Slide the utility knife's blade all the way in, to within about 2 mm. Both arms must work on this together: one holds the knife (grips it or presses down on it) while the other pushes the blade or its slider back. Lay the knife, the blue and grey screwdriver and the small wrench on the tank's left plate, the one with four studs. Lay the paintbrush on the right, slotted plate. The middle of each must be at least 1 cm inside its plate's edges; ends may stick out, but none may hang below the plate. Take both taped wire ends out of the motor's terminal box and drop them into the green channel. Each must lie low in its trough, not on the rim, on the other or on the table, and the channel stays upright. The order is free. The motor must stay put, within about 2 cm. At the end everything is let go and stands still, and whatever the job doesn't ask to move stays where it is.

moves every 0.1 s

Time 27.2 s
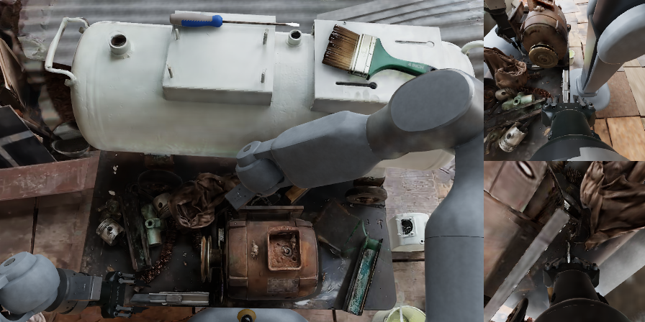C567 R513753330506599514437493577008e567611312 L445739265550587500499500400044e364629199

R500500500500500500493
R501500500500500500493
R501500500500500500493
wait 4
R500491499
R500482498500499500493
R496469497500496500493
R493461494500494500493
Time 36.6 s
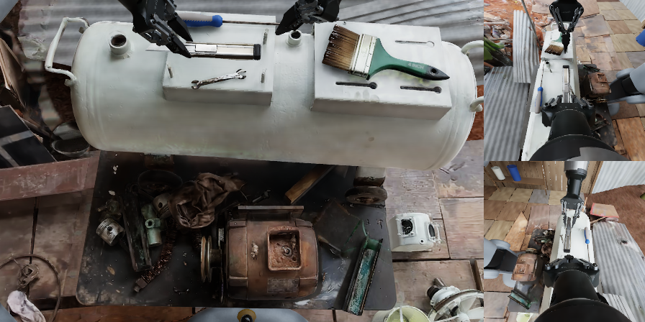C567 R510631361444583504497494600000e596564281 L478642363548587497493500400030e398582287

R464501508497503505500 L503525531e524497518
R456503510497504506500 L494528519
R450504511496504507500 L498522509
R454515509497503505500 L500514503
R459522509498502503500 L500511501
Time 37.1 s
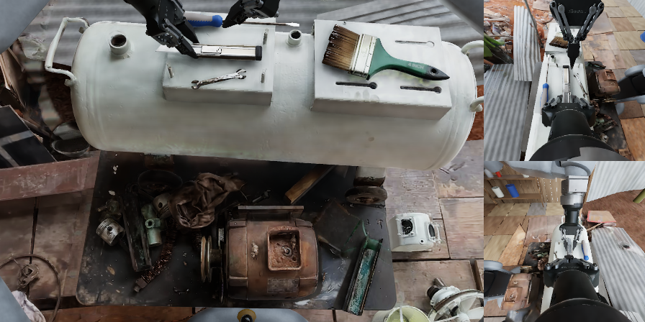C567 R487635367436577504504499600000e586569291 L478653370547588497494500400030e403584291

R466528506 L500505499e502494498
R470531506 Le503491497
R476529503 L498500500
R479525501
R485516501
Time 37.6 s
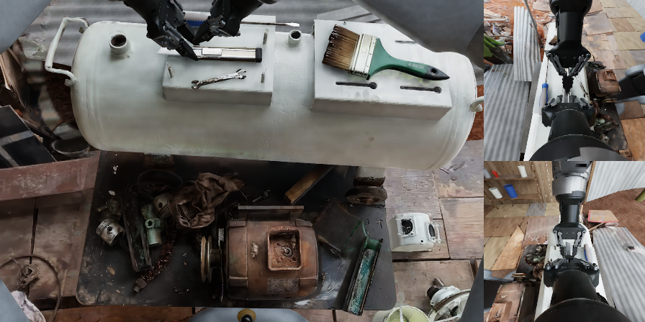C567 R474649370436577503505500600000e578575298 L478654370548588497494500400030e404582291

R489511500
R495505500 Le503493499
R498502499 Le503494499
hold
hold
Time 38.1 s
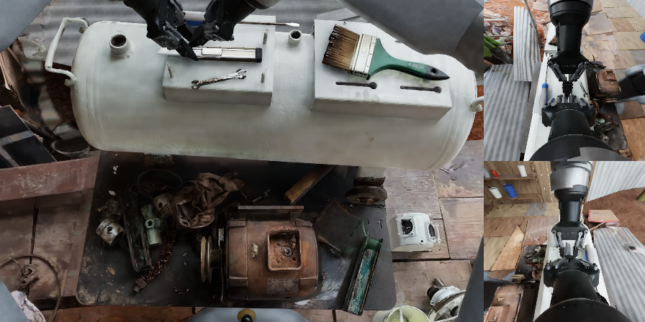C567 R472651370436577503505500600000e577576300 L478654370548588497494500400030e405581291

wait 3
R502506500
R504511500
R505515499
R504515500
R510510499
